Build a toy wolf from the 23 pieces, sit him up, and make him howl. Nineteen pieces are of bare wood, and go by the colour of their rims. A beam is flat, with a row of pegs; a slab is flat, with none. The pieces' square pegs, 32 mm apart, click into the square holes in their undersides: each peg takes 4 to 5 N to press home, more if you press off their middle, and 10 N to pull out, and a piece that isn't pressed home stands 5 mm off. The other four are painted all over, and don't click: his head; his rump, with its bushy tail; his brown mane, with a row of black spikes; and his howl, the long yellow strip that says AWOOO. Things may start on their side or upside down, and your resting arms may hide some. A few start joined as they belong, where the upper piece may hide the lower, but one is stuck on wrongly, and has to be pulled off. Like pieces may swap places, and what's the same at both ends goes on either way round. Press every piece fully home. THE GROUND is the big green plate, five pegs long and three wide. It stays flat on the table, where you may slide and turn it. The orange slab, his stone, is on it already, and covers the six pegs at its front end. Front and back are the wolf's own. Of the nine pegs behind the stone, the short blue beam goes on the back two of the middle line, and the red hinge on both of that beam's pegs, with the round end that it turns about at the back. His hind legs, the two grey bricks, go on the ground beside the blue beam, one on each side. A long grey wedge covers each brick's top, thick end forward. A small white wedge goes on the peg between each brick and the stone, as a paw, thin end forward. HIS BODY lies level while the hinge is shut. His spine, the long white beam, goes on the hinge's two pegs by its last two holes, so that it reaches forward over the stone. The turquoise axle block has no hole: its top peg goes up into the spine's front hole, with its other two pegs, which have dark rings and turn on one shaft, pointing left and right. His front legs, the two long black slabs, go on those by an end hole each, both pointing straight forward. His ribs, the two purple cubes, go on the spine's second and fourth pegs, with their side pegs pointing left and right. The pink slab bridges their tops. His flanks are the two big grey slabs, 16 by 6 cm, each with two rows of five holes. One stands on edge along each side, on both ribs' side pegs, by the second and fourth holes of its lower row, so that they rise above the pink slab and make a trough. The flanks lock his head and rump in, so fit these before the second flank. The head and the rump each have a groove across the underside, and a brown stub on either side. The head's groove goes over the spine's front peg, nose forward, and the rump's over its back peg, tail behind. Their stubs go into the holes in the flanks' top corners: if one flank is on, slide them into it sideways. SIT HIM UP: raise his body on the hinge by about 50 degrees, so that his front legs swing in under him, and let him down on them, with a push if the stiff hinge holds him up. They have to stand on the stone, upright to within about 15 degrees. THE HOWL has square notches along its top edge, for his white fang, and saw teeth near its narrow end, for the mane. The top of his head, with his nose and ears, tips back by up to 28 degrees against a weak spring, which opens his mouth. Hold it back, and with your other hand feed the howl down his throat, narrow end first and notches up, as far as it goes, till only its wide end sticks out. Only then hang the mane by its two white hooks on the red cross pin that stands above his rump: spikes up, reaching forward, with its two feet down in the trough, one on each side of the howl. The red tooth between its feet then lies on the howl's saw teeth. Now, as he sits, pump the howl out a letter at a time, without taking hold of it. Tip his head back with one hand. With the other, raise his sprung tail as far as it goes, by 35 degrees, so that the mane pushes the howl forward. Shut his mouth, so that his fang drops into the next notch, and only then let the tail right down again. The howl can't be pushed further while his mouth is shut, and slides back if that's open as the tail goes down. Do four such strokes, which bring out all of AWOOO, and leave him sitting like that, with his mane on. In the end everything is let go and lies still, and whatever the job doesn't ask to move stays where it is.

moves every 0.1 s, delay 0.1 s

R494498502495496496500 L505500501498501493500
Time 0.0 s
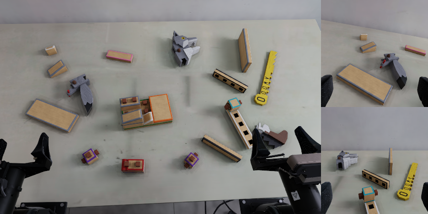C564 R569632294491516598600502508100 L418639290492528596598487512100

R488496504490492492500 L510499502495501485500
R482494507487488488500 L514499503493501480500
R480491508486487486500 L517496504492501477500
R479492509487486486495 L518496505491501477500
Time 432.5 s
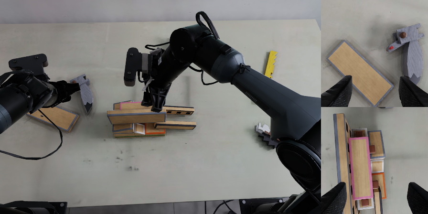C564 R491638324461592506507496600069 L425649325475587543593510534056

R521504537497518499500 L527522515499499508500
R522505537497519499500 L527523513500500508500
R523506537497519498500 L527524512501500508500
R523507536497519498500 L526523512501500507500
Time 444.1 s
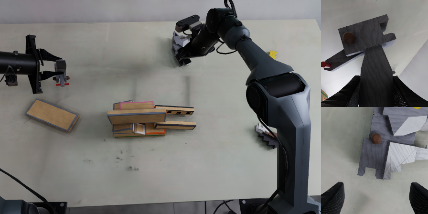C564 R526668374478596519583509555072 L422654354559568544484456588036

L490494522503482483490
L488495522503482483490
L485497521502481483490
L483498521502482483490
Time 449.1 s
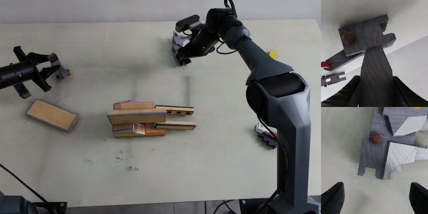C564 R526668374478596519583509555072 L412665365556548568438469572036

L502497501
L502497501
L501498501
L501498501
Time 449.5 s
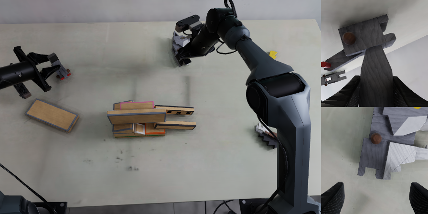C564 R526668374478596519583509555072 L412665365556547568439469573036

L501497501
L500497500
L500498500
L500497501
L501498500
L501497500
L501497500
L501498500
L501498500
L501498500
L500497500
L500498500
L501498500
L501498500
L501498501500500499522
L501498500500500499522
L500498500500500499518
L500498500
hold
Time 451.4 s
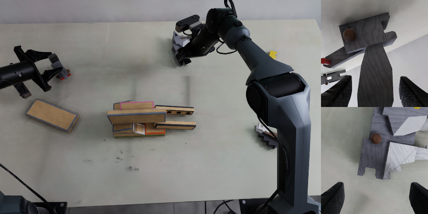C564 R526668374478596519583509555072 L412665365557546568439469573056

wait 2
L489485489
L479470478501500500500
L476452474
L480443476
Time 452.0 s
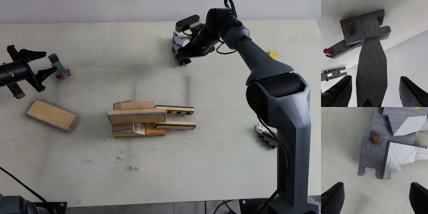C564 R526668374478596519583509555072 L407657361557546569439468572056

L497446479500500505496
L511451482499501510500
L523468486499501516495
L529486490499499520500
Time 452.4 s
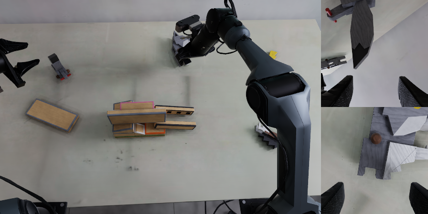C564 R526668374478596519583509555072 L406641356555548568442464573053

L529500492500498523500
L526505492501498524500
L523505491503498525495
L520505491505499525495
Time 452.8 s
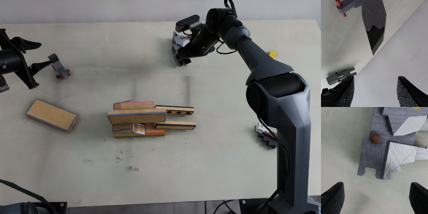C564 R526668374478596519583509555072 L418640352541561568454450573049

L517504489506500525500
L515503489507500526500
L511501489508500526500
L509499490509501525500
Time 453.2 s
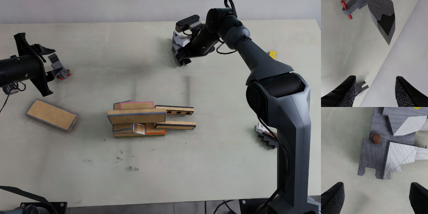C564 R526668374478596519583509555072 L425641348529566570469437571047

L505496491510501525500
L503495493510501525500
L500493495510501525500
L498492496510501525500
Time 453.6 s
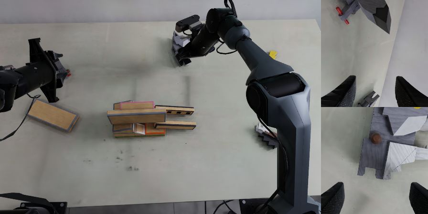C564 R526668374478596519583509555072 L429641346515564575488426566047

L496491498510502525500
L495491499509502526500
L494490501508501526500
L493491502507500526500
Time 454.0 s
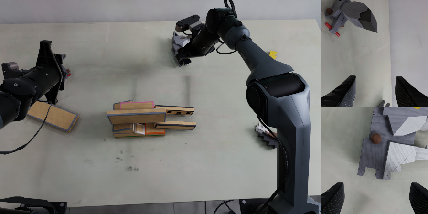C564 R526668374478596519583509555072 L430640345503560580512420559047

L491492503506499525500
L490495504504499526500
L489500506501499526500
L489502507499499526500
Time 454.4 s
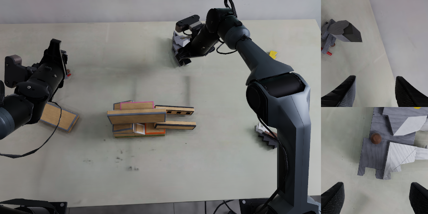C564 R526668374478596519583509555072 L429637347490553584534423553047

L489502509498498526500
L489503510497498526500
L489505510495497525500
L489507510494497525500
